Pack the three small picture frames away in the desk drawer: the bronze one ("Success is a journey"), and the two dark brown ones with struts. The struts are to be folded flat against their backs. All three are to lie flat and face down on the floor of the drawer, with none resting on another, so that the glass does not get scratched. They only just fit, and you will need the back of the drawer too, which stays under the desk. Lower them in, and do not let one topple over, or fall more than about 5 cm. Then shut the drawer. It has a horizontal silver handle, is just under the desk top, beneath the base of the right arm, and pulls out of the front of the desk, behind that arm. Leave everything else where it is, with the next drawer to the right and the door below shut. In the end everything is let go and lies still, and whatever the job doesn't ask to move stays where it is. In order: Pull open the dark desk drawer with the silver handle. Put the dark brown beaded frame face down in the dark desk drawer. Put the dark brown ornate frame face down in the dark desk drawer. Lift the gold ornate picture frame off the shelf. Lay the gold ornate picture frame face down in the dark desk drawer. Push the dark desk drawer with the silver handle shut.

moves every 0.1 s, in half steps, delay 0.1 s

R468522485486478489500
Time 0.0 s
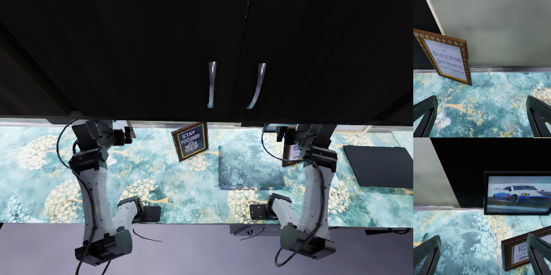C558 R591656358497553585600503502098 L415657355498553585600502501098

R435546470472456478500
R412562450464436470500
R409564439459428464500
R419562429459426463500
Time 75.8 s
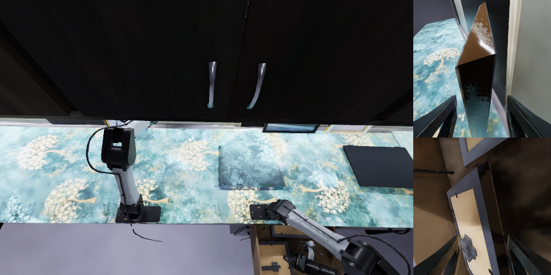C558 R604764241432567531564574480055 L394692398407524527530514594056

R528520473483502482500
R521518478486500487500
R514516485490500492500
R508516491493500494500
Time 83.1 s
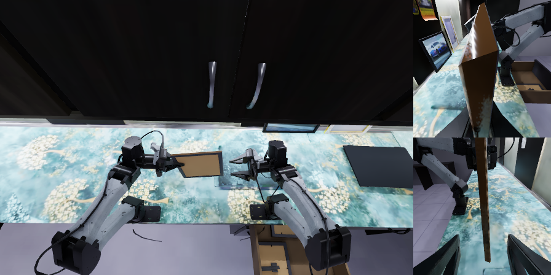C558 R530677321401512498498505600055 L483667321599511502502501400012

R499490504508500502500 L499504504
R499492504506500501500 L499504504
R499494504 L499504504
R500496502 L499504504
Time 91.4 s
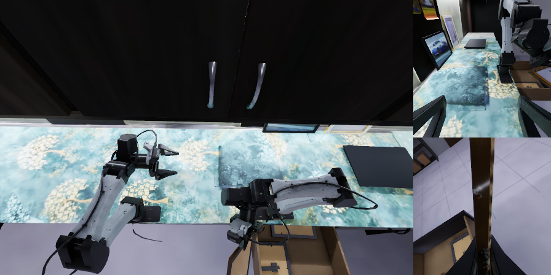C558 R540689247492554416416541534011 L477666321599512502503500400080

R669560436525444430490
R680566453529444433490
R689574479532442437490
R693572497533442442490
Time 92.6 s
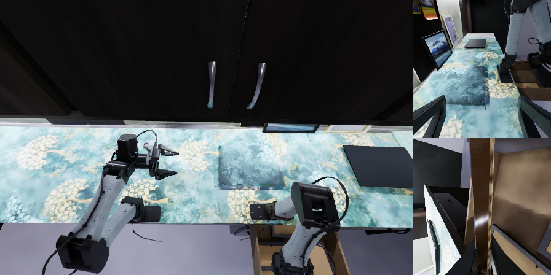C558 R611724234583555487444581486011 L477667321599512502503500400080

R521488527525504481490
R515480526521506480490
R516480532525504481490
R517480536527504481490
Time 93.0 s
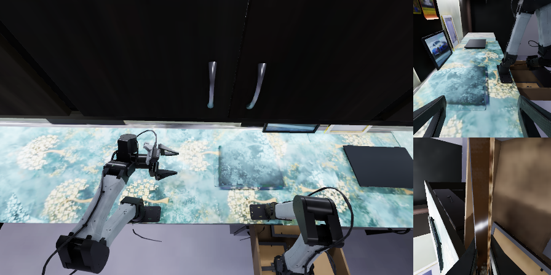C558 R615730235584555494445583490011 L477667321599512503503500400080

R514482538527504481490
R513486535524502485490
R509492533521502488490
R507496526518500494490
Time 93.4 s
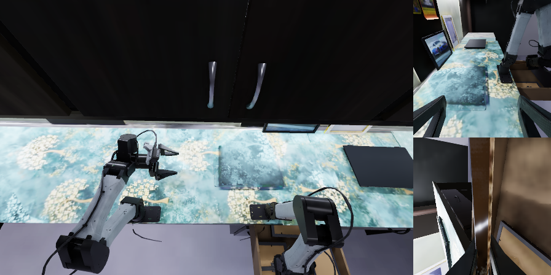C558 R616728236587550495450586494011 L477667321599512503503500400080

R502500519513500497490
R500502510508500500490
R499502506
hold
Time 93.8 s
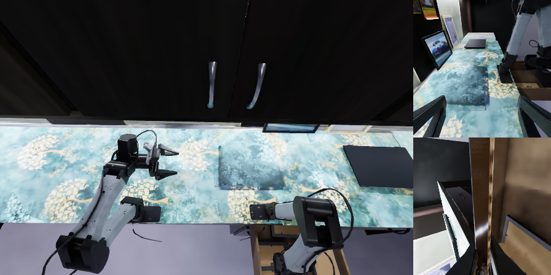C558 R617728239588547499453588501011 L477667321599512503503500400080

hold
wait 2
R505528487496500499490
R510554473495500495490
R516576463493500492490
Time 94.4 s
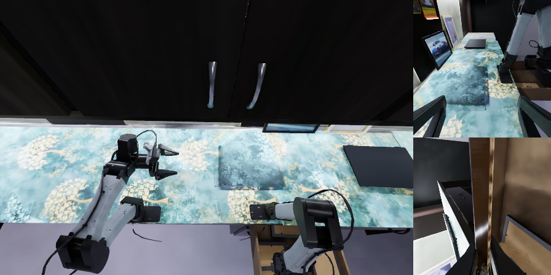C558 R617730239589546499454589503011 L477667321599512503503500400080

R520582455490500490490
R516550454483498492490
R515544448480500490490
R517544448478500487490
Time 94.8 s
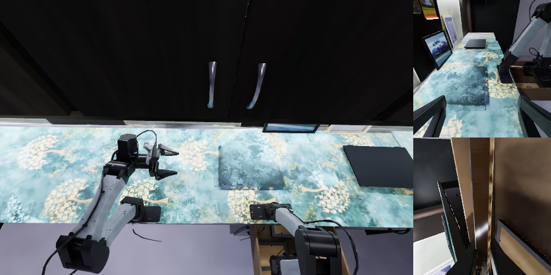C558 R619743238590544500456590506011 L477667321599512503503500400080

R519556459485500484490
R518558471489498485490
R516548475488498487490
R514540474486498487490
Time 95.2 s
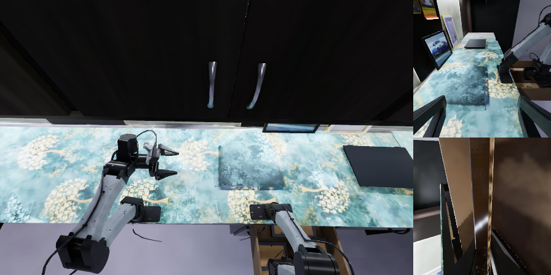C558 R620753234592539499461592505011 L477667321599512503503500400080

R512534482488498489490
R512532490494498490490
R511518496495498493490
R510506494495498495490
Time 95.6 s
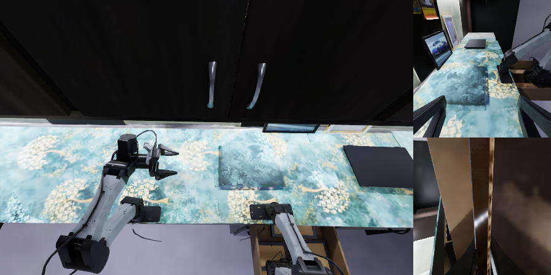C558 R621759233594535499465594504011 L477667321599512503503500400080

R501512494494498507514
R495524495495498515507
R491534494495498523513
R485546495497500534505
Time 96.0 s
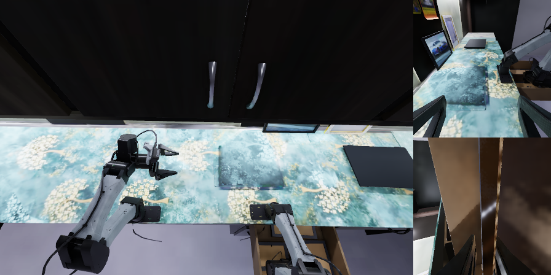C558 R622759232594534498466594503021 L477667321599512503503500400080

R480554498497498542508
R476558499498498547500
R469550500499498551500
R463542500499498553500
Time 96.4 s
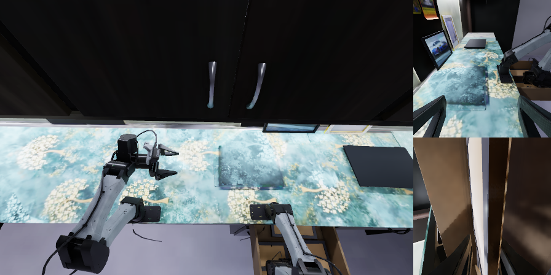C558 R621763233591541498459591503029 L477667321599512503503500400080

R457526499497496551500
R455514499498496547500
R456494505502496539500
R459478512505496534500
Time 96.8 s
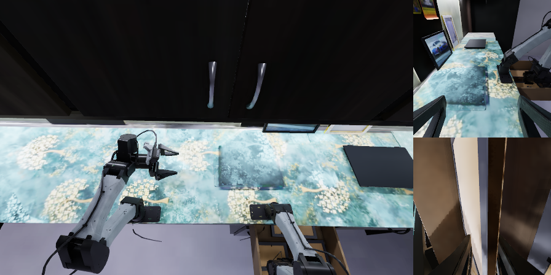C558 R618764233584554499446584503029 L477667321599512503503500400080

R462452514506496528500
R468432516509496524500
R471420502499496522500
R473418492491498523500
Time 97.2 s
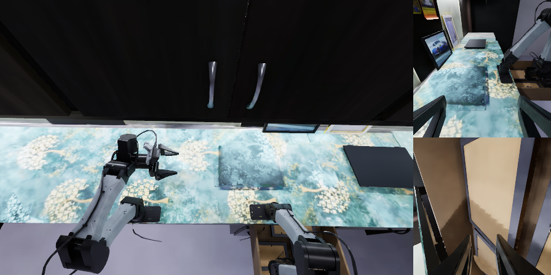C558 R614752233581558499442581504029 L477667321599512503503500400080

R475456501495498522500
R478492509502496521500
R480522516506496522500
R481528512504496521500
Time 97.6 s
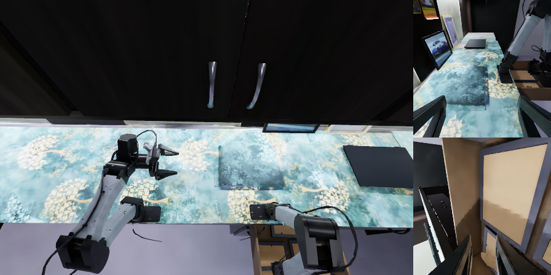C558 R613740231581559497441581501029 L477667321599512503503500400080

R481528504502498521500
R481528504500496520500
R481526504500498520500
R483524503500498518500
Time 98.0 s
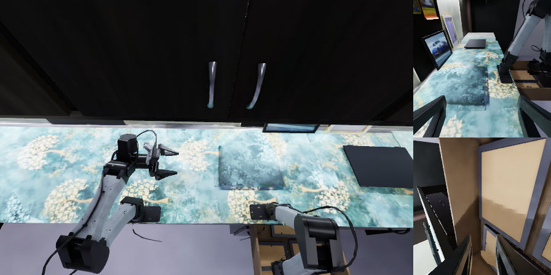C558 R613741232580560498440580501029 L477667321599512503503500400080

R485520501501498515500
R490514500500498510500
R494508499499500506500
R497504497
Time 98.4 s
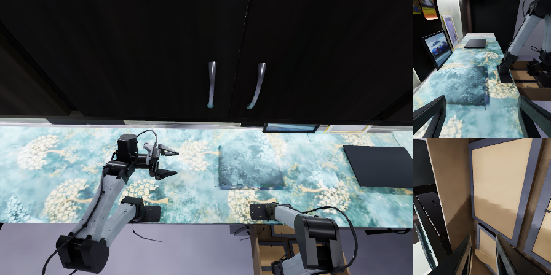C558 R611743233576565499435576501029 L477667321599512503503500400080

hold
hold
hold
hold
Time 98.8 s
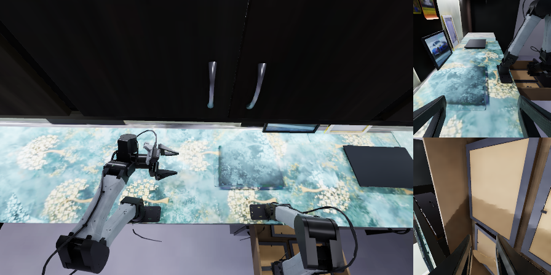C558 R611744232575566498434575501029 L477667321599512503503500400080

hold
hold
R491484478505498505500
R480472453510496510500
R471462434511494515500
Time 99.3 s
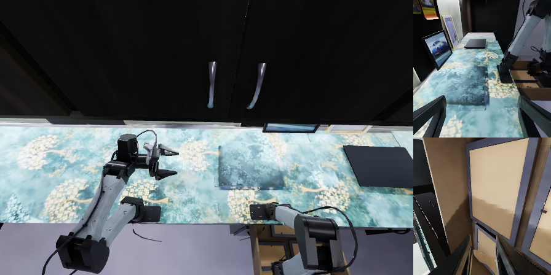C558 R611744232575566499434575501029 L477667321599512503503500400080

R465460435515492517493
R463462455522490519493
R462464465526490520500
R460462465526490520490
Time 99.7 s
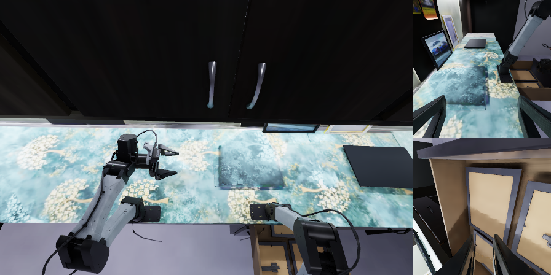C558 R606737217570572500428570500023 L477667321599512503503500400080

R459460464528488520490
R456460466528488520494
R455468464526488520493
R454472466526488520493
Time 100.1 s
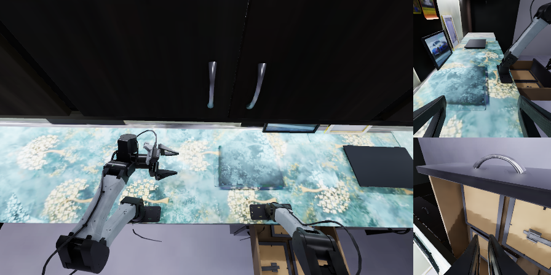C558 R599731204561578509421561502011 L477667321599512503503500400080

R455478464526488520500
R453494461524488522496
R453510463522488521500
R454520466522488519500
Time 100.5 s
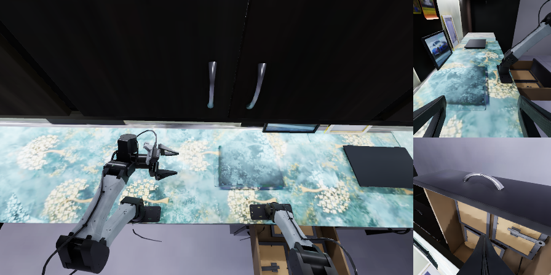C558 R593728194554583516416554502000 L477667321599512503503500400080

R456538474521488517500
R459550481519488516500
R465550492515488514500
R470554506514490511500
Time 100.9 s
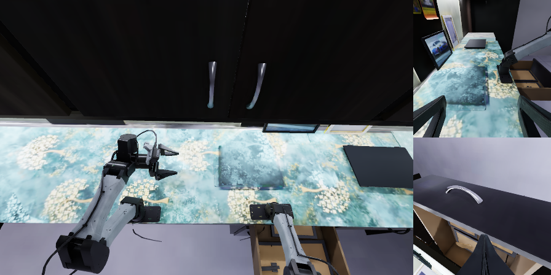C558 R586736184545586523411546501000 L477667321599512503503500400080

R474554517512490509500
R480544535511492504500
R486534546510492502500
R492524564510492500500
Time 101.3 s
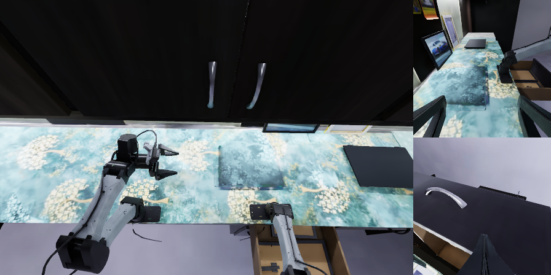C558 R583745186542586530410544501000 L477667321599512503503500400080

R494508566509490498500
R492488576509486498500
R492480596517484496500
R492480586519486496500
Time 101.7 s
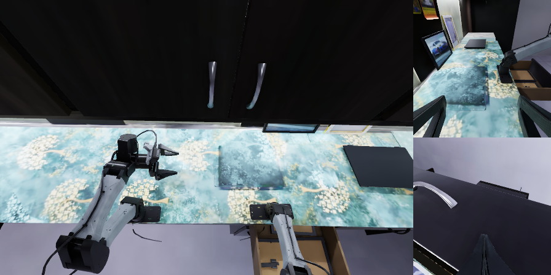C558 R583750195543584532411546499000 L477667321599512503503500400080

R490484596523484497500
R490484602525482497500
R492480605525482497500
R492480613529480496500
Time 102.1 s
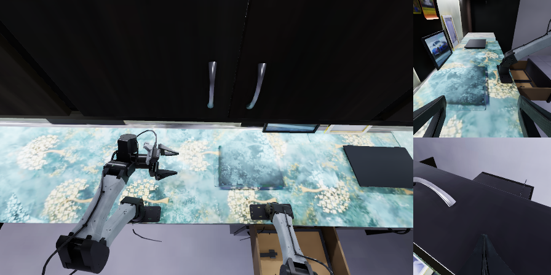C558 R583752205545581538413549498000 L477667321599512503503500400080

R492482621532480495500
R491482619531480497500
R490480623533478497500
R490480625533476497500
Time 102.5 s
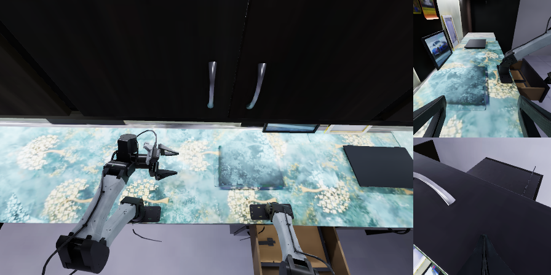C558 R583753219546575547415553498000 L477667321599512503503500400080

R489480616529476496500
R487480618529476496500
R487480618529476496500
R486480612528478496500
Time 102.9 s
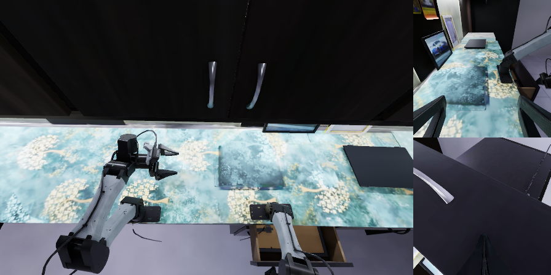C558 R583754234545568558417556498000 L477667321599512503503500400080

R486482612529476496500
R484482611528476496500
R484484605528476496500
R483484607528476496500
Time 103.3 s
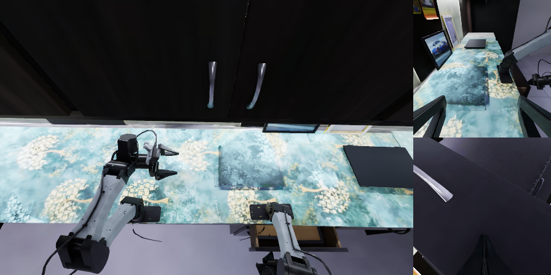C558 R583755247543561566419559498000 L477667321599512503503500400080

R484484611528476496500
R485484599527478498500
R485482597527480498500
R487480589525480497500
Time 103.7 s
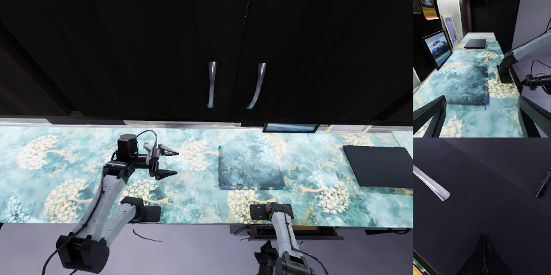C558 R583756259541557572420561498000 L477667321599512503503500400080

R487480581523482497500
R488480567521482496500
R489478561521484496500
R490476555521486496500
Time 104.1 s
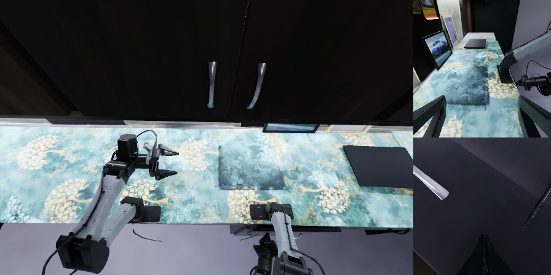C558 R583756267539553575421561497000 L477667321599512503503500400080

R493474554521488496500
R493472554523488497500
R494470556523488497500
R494470556523488497500
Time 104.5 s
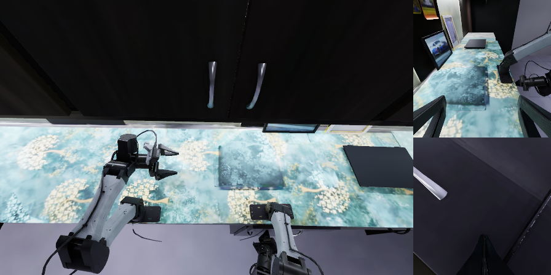C558 R583756269538553576421561497000 L477667321599512503503500400080

R496468556524488495500
R495468550524488495500
R495468544524488495500
R495468540521490496500
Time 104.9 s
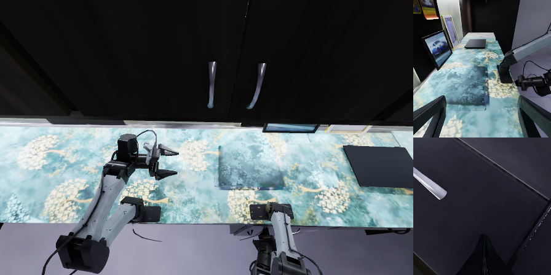C558 R583756272538551577421562497000 L477667321599512503503500400080

R496468538521490496500
R496468536519490496500
R494468536519490496500
R495468534519492496500
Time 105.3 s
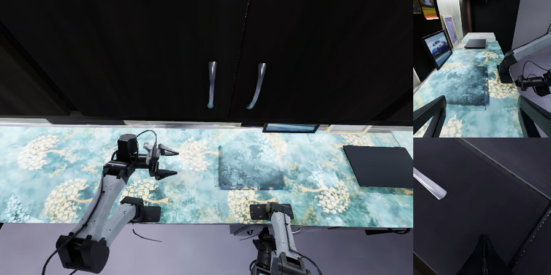C558 R583756273537551578421562497000 L477667321599512503503500400080

R495468534519492496500
R495468534519492496500
R497470503513494499500
R498472473506498499500
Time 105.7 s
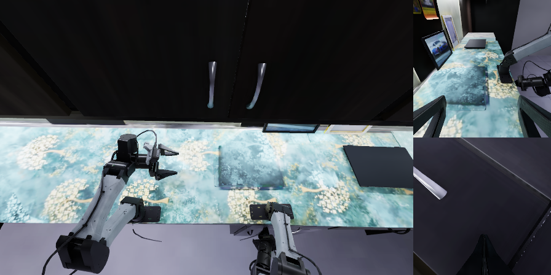C558 R583756273538551577422562497000 L477667321599512503503500400080

R495454448506500499500
R498440426
R495428409500504500500
R496416405498506500500
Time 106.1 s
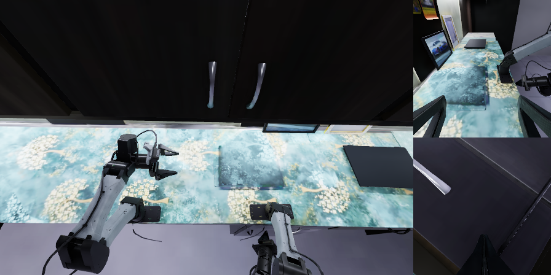C558 R580753266535550579421562496000 L477667321599512503503500400080

R502426435500506498500
R510444465505508497500
R516458491507508495500
R516468491505508497500
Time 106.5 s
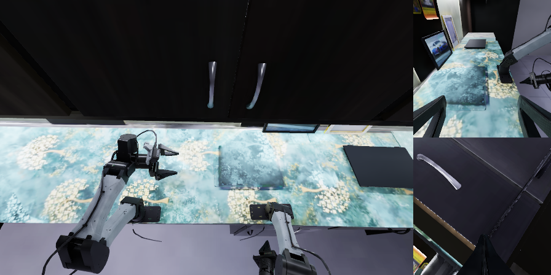C558 R578747257534552578421561494000 L477667321599512503503500400080

R513476488502506498500
R513478486500506498500
R509482486
R505488485
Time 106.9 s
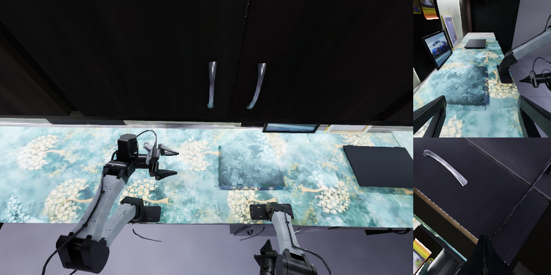C558 R580745258536549579422562497000 L477667321599512503503500400080

R502494490
R501498496
hold
hold
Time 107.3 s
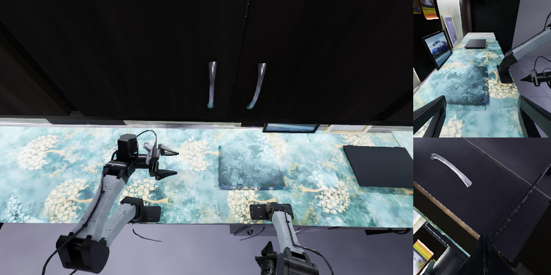C558 R580743256538550578422562498000 L477667321599512503503500400080

hold
R500502500500500502540
R498502500500500502540
R498502500500500500540
R498502500498500500521
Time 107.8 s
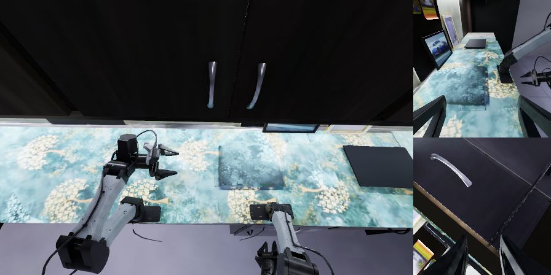C558 R580743256538550578422562498038 L477667321599512503503500400080

R498502500498500500513
hold
hold
hold
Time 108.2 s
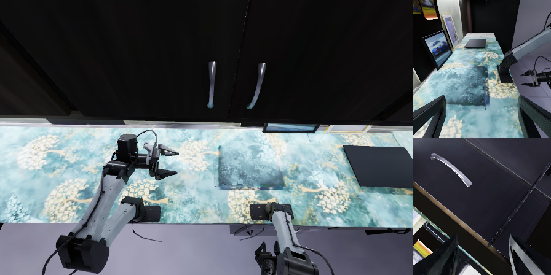C558 R580743256537550578422562498059 L477667321599512503503500400080

hold
hold
hold
hold
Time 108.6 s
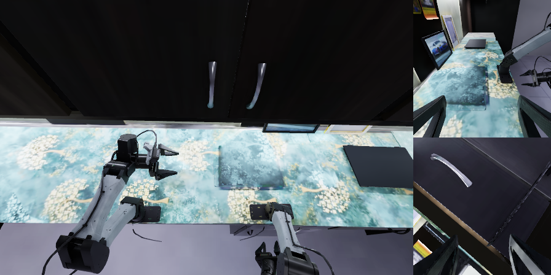C558 R580743256537550578422562498059 L477667321599512503503500400080

hold
hold
hold
hold
